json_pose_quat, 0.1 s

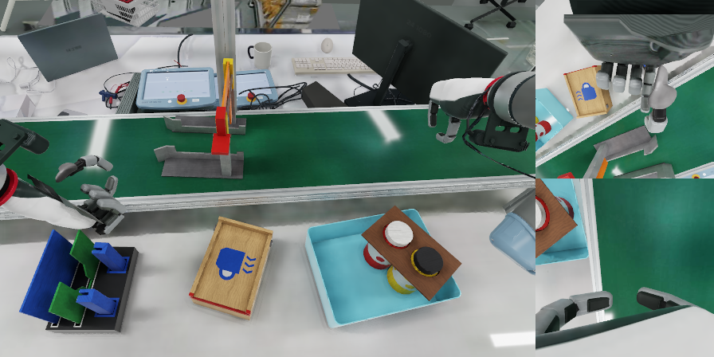R 654 -418 322, 1 1 -100, 100 3 1, 23, tips -26 100 206, -24 141 209, -33 93 138, -54 91 136, -77 93 132. L 534 277 321, 86 -42 -29, -30 4 -95, 16, tips 4 112 194, 7 146 196, 21 107 130, 41 110 127, 63 116 119. Camera 182 11 825, 56 -6 -83, -4 -100 5
{"right": {"position": [0.654, -0.418, 0.322], "rotation": [0.001, 0.696, 0.718, 0.005], "gripper": 0.023, "thumb": [-0.026, 0.100, 0.206], "index": [-0.024, 0.141, 0.209], "middle": [-0.033, 0.093, 0.138], "ring": [-0.054, 0.091, 0.136], "little": [-0.077, 0.093, 0.132]}, "left": {"position": [0.534, 0.277, 0.321], "rotation": [0.295, -0.457, 0.659, -0.519], "gripper": 0.016, "thumb": [0.004, 0.112, 0.194], "index": [0.007, 0.146, 0.196], "middle": [0.021, 0.107, 0.130], "ring": [0.041, 0.110, 0.127], "little": [0.063, 0.116, 0.119]}}

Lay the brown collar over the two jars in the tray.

{"done": true}
